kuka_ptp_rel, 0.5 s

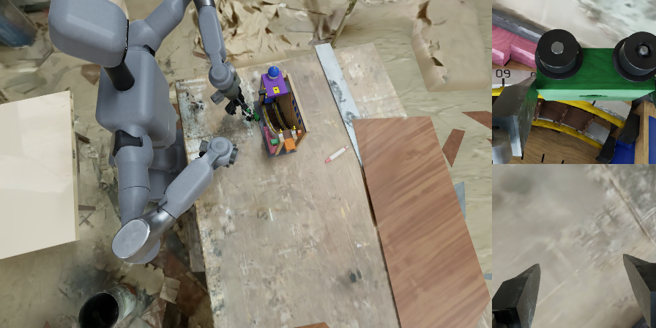R joints -102 -19 73 126 10 18 -66, 340 -196 112, 9 25 -97, 38 89 26, 60. L joints -52 -62 80 -117 -3 24 62, 447 19 103, 39 -9 -92, -42 87 -26, 70. Camera 379 -507 1088, 3 26 -96, 100 -8 1

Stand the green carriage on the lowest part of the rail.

R: PTP_REL {A1 0.15, A2 -0.02, A3 -0.15, A4 0.00, A5 0.00, A6 0.00, A7 0.00}
R: GRIP(60.2)
L: PTP_REL {A1 -4.83, A2 -12.65, A3 6.54, A4 -2.98, A5 13.19, A6 9.88, A7 4.93}
L: GRIP(28.9)
